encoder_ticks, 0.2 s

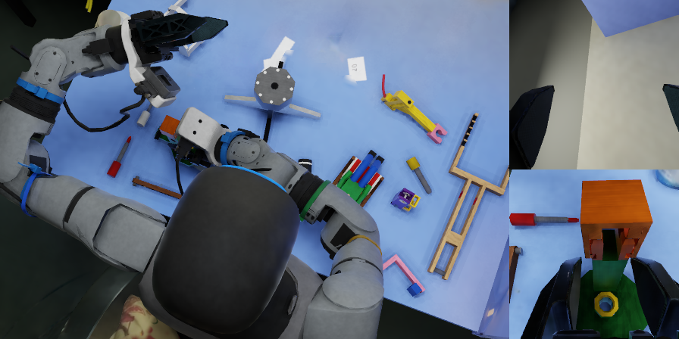R joints -50 0 65 15 31 26 14, 195 190 49, 5 87 -50, 100 -6 -1, 37. L joints -15 85 6 -1 27 -50 27, 270 138 362, 42 -85 32, 47 -9 -88, 80. Camera -14 -32 1008, 20 8 -98, 36 -93 0
1481,2050,2790,2215,2397,2346,2211,37,1878,3017,2112,2035,2350,1476,2356,80

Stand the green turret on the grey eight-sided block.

1481,2050,2790,2215,2396,2346,2211,32,1878,3017,2112,2035,2350,1476,2356,82
